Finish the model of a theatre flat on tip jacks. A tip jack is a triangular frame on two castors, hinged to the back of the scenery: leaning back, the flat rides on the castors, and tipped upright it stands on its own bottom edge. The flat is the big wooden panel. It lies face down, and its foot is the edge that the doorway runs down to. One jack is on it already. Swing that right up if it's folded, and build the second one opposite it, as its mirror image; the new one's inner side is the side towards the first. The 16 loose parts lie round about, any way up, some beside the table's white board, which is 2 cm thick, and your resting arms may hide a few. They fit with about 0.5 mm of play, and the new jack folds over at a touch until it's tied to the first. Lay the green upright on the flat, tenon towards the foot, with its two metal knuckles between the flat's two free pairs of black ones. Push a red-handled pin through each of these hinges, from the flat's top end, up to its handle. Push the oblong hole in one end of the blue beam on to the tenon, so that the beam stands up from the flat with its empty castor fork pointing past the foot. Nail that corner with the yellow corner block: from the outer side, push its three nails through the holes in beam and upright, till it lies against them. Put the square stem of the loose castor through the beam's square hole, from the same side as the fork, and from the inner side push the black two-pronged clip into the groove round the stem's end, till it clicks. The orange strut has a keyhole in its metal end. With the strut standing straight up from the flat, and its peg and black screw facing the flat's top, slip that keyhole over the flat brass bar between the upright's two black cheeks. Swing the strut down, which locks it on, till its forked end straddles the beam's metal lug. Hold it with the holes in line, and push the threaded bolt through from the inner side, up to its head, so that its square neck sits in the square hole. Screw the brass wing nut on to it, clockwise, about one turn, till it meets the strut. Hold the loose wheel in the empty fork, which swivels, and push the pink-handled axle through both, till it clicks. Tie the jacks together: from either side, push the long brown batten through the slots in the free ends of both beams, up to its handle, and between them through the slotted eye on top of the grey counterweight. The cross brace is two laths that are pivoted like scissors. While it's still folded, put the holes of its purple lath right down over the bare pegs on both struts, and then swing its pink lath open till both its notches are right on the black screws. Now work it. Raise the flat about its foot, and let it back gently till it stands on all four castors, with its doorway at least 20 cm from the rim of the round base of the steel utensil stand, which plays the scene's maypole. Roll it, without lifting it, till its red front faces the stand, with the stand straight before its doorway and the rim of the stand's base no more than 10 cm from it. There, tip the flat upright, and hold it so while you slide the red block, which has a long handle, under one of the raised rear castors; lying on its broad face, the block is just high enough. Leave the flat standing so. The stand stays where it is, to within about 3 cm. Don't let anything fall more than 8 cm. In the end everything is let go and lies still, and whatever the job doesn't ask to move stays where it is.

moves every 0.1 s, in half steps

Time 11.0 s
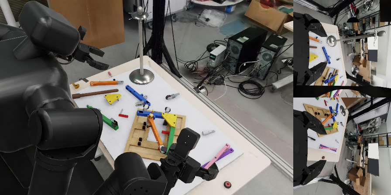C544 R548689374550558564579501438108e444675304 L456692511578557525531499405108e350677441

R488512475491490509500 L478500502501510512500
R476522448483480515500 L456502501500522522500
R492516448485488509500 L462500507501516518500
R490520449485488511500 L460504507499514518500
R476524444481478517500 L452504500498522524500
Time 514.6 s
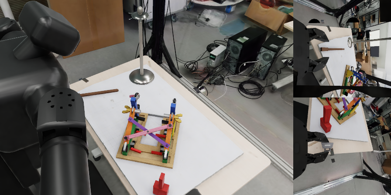C544 R534736341531585543555521419044e481614268 L400727501582553520523501403071e319637438

L492504505
L496502504
hold
L506498500
L506498500
L504498500
L504498500
L506498500
L506498500
L506498500
L506498500
L506498500
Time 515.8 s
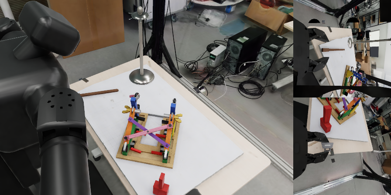C544 R534736341531585543555521419043e481614268 L399728502582553520524500403071e320638438

hold
hold
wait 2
L514520501500500498484
L524538502500500498484
L526540504500500500488
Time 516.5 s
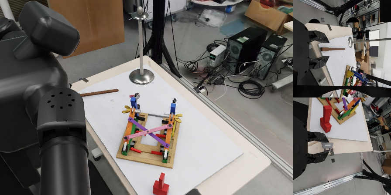C544 R534736341531585543555521419043e481614268 L403732502583552519523500403059e321643439

L518530505500498500495
L514526503
L510524503
L506520504
L504516504
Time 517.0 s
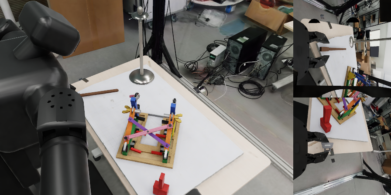C544 R534736341531585543555521419043e481614268 L406738502583552520523499403057e324648440

L504514504
L504514504
L502514502
L502514502
L502510504
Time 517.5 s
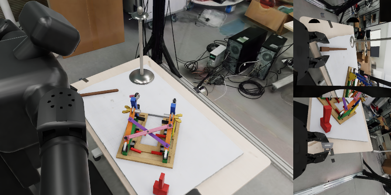C544 R534736341531585543555521419043e481614268 L408740503583552520523499403057e325650441

L500506502500500500460
L498502502500500500460
L498502500500500502460
L498502500500500502470
L498502500500500500479
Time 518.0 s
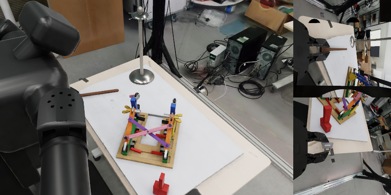C544 R534736341531585543555521419043e481614268 L408741503583552520523500403022e325651441

L496502500500500500479
L496502500500500500479
hold
hold
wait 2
R496460524504488500490 L500454496496500500490
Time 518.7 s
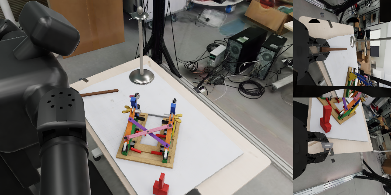C544 R533735342529585544556522420043e480614267 L408739503583552519523499403022e325649442

R490422549508476497490 L501408492492502501490
R494400559510474495490 L508398477480508502490
R492402557510474497490 L513414463468510500490
R494402557510474495490 L515428457464512501490
R494404557510474495490e494468500 L513438457464514501490
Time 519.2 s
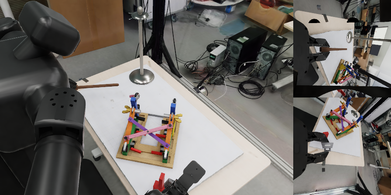C544 R530714354520581556572526436043e473608265 L410720497584554503518477404022e318631445

R494416549508478497490e502472502 L511454465470512500490
R493432539506480498490 L508468471476508500490
R495436537506482498490 L508474471476508500490
R500460524504490498490 L505484484486506501490
R502458526506488496490 L505484486486506501490
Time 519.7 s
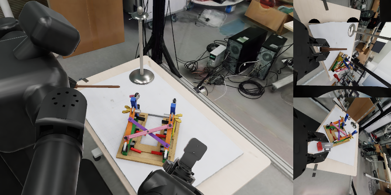C544 R527697365510577563583529452043e474604266 L412711489584552484511455411022e318623452

R494446533506484498490 L506480475478506500490
R497434540506482498490 L510474473476508500490
R500458526504490498490 L505486484486504501490
R503482512500464468490 L508480477482506499490
R500496502495434440490 L511470465468510498490
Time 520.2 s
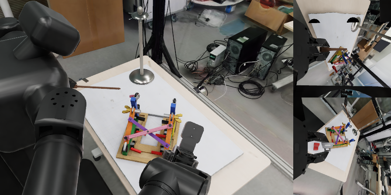C544 R528687370506575566593520469043e474604266 L414707484583547472507440420022e318620456

R492502501495424434490e488480499 L515462461464512499490
R488508499495422434490e498476502 L513464461464512501490
R485514493491424436490 L511466459464512501490
R491514491491426438490 L513468461464512501490
R496510496493424436490 L511478463462512501490
